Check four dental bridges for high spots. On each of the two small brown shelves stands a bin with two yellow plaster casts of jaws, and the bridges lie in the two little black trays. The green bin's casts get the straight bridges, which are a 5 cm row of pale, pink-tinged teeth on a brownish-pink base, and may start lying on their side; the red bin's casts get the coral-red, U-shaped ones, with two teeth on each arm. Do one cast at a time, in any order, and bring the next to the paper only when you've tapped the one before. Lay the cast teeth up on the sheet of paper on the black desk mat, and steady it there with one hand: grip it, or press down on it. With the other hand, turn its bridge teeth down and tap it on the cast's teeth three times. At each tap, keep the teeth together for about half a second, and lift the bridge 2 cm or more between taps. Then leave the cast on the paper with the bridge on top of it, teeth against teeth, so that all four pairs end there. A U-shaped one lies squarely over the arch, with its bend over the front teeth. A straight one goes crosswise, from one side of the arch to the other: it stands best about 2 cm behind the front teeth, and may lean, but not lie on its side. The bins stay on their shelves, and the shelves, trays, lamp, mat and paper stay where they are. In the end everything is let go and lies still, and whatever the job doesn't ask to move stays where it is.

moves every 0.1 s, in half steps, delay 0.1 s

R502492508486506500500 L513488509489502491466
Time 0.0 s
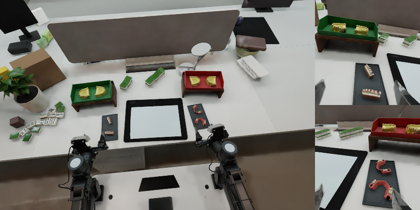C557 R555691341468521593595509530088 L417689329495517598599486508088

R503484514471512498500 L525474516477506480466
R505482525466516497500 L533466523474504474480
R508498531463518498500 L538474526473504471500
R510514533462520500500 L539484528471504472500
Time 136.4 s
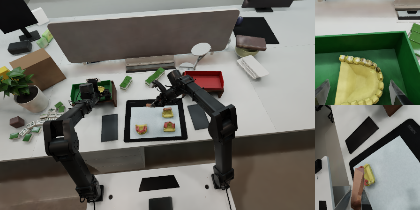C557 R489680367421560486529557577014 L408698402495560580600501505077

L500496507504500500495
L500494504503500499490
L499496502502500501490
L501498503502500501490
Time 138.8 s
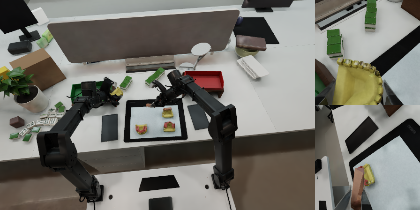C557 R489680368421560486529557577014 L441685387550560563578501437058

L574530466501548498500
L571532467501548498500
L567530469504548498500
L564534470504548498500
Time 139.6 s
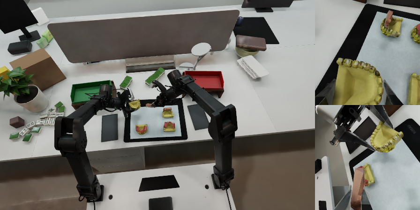C557 R489680368421560486529557577014 L464701378574561526533501405058

R476532508527484506500 L539552475502546494500
R469544511536480506500 L529550481502536494500
R466544509538480508500 L521544482502526494500
R465544511540480509500 L513528487500514493500
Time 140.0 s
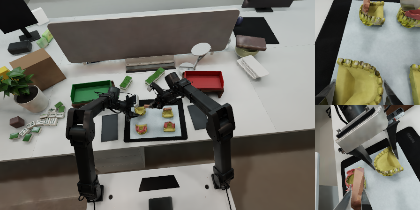C557 R485686369420559488520545587014 L469713376578562508510501400058

R465542511538480508500 L508516491500508493500
R477526507526486504500 L509502494501504491500
R482522505521488504500 L509498494501504491500
R482522503521488504500 L506498494500504493500
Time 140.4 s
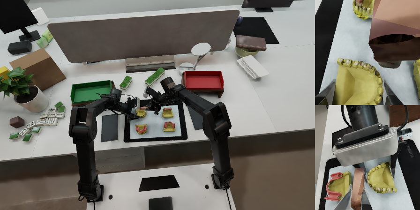C557 R479693370419558491508527596014 L470717376579562506506502400058

R482526503521488504500 L504500493499502494500
R484520499517490504500 L505500492
R486514500515492502500 L504500493
R488514500513494501500 L503500492
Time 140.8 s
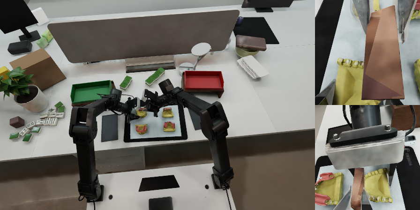C557 R476697371418557492501514599014 L470717376580560506505502400058

R488514500511494502500 L503500492
R489516498511494502500 L502500494
R491516499511494502500 L502500494
R491512499509496501500 L503500492
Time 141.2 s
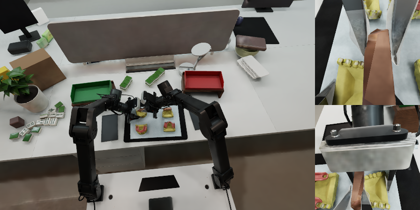C557 R475699371418557493497508600014 L470717376580560506505503400058

R494508498 L503498492
R497504498 L503500492
L502500494
R499502497 L502500494
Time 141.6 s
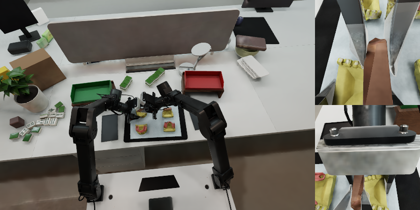C557 R474700371418556494496505600014 L470717376580560506505503400058

R499502497 L503498492
R499504497 L503500492
R499504497 L502500494
R499502497 L503500492
R499502497 L503500492
R499504497 L502498494
R499504497 L502500494
R499502497 L503500492
R499502497 L503498492
R499502497 L502500494
R499502497 L502500494
R499504497 L503498492
R499502497 L503498492
L503500492
L502500494
R499530502504498500500 L493514496
R497558505510498499500 L485530498
R500562504507498500500 L487528499
R504546505 L488526497
R502522504 L488526497499500509500
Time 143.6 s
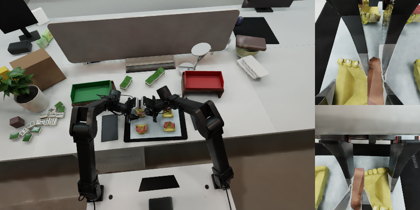C557 R474709371418556495494501600014 L470717376583556505505501400058

R504518498 L488526497499500509500
R507518497 L488526497498500511500
R507518497496502495500 L488526497498500511500
R505514496496502495500 L488526497498498511500
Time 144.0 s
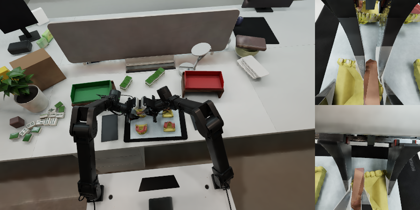C557 R473709372416555495494499600014 L470717376583555504504501400058

R503510495496502495500 L488526497498498511500
R503488495496502495500 L488524497498498511500
R502466497496502495500 L488526497498498511500
R502450497 L488526497498498511500
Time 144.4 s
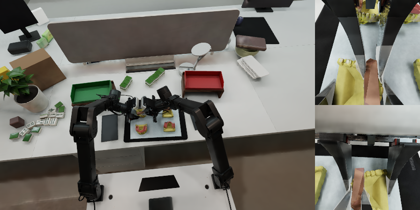C557 R474709372417556495494500600014 L470717376583555504504501400058

R498440499 L488526497498498511500
R501490498 L488526497498498511500
R501542498 L488526497498498511500
R504560498 L488524497498498511500
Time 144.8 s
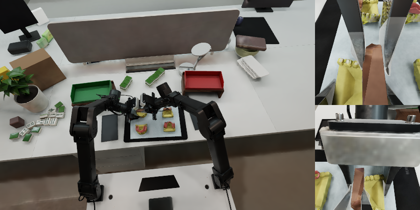C557 R474704372418556495494500600014 L470717376583555504504501400058

R506550502 L488524497498498511500
R502520504 L488524497498498511500
R504518500 L488524497498498511500
R507518497496502495500 L488524497498498511500
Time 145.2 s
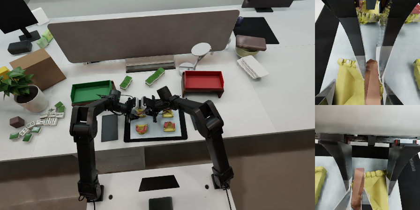C557 R473709372416555495494499600014 L470718376583555504504501400058

R507518497496502495500 L488524497498498511500
R505514496496502495500 L488524497498498511500
R503510495496502495500 L488524497498498511500
R503488495497502493500 L488524497498498511500
R502464497497502493500 L488524497498498511500
R502450497 L488524497498498511500
